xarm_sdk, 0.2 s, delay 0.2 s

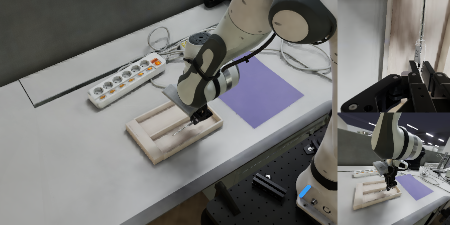R 428 136 54, 0 0 -100, 100 9 0, 13. Camera -228 680 1115, 53 -35 -77, -56 -83 0
arm.set_servo_cartesian([427.5, 136.1, 53.7, -179.8, -0.2, 95.1])
arm.set_gripper_position(121)

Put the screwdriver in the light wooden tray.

arm.set_servo_cartesian([435.3, 138.8, 34.8, -179.8, -0.2, 94.7])
arm.set_gripper_position(4)
